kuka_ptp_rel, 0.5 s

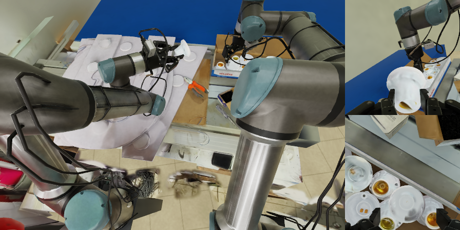R joints 89 -47 65 -108 -90 -29, 764 -161 94, 0 0 -100, -47 88 -1, 88. L joints 73 -67 122 -217 -119 -151, 619 103 254, 66 -70 -28, -75 -58 -32, 44. Camera 78 -7 752, 44 15 -89, 17 -98 -8

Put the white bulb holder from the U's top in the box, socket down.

L: PTP_REL {A1 -0.38, A2 -0.38, A3 1.01, A4 -1.39, A5 -0.60, A6 -1.53}
L: GRIP(3.6)
